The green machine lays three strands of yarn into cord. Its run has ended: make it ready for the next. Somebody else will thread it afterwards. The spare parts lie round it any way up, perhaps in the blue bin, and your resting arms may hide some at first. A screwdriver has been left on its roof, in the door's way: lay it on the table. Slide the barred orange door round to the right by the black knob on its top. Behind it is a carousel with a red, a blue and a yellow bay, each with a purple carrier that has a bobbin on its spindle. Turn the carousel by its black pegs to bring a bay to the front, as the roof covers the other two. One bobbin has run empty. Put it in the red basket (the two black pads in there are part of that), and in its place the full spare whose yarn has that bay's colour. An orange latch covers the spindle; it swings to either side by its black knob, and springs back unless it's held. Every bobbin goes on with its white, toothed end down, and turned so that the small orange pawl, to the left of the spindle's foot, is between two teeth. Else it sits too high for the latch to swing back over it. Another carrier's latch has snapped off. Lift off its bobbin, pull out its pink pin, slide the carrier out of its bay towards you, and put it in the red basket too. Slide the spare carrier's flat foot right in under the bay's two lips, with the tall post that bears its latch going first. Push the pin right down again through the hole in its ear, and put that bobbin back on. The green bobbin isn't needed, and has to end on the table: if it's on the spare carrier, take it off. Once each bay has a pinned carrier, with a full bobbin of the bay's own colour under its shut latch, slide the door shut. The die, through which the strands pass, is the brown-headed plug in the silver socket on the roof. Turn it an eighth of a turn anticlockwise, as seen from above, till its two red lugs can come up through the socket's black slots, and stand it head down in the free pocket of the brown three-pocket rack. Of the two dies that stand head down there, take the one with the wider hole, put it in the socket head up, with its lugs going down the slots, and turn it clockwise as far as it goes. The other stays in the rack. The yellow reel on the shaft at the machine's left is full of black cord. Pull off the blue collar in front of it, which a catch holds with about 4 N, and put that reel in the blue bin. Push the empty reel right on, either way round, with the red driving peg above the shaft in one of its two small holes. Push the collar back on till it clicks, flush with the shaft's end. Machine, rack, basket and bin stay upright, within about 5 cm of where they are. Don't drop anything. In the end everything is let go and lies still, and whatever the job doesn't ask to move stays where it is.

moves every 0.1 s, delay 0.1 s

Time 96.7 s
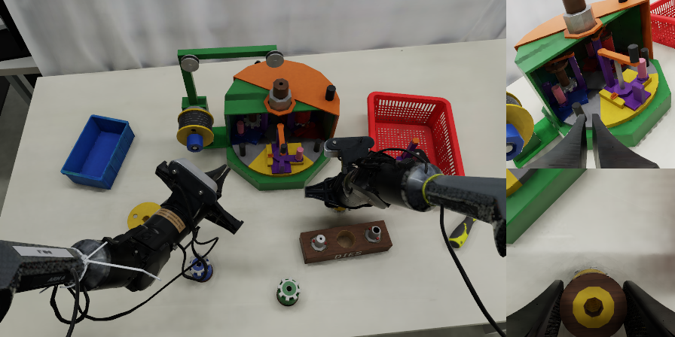C560 R537670336499594535600500501039 L484642335548531582579525444000

R508471491499502499500 L561499520499493501500
R515457487500504500500 L568503513497493500500
R528453474500507500500 L558510510495495500500
R537455463500509500500 L546515512495497501500
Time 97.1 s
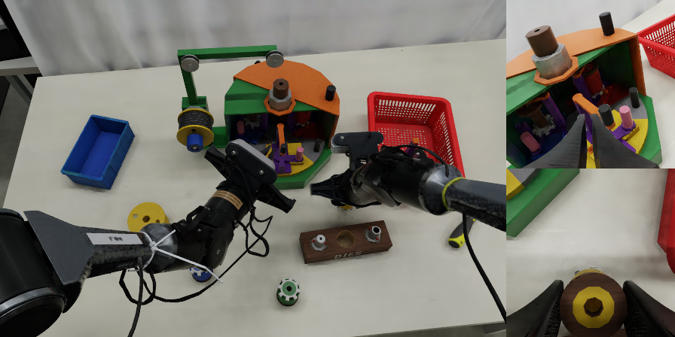C560 R540661333500594535600500500039 L505639343543529585583525450000

R541470467499511500500 L527517516496499501500
R540483477499513500500 L515517519497501502500
R532494492499512501500 L500514512498506502500
R525500501500510501500 L489510507499510502500
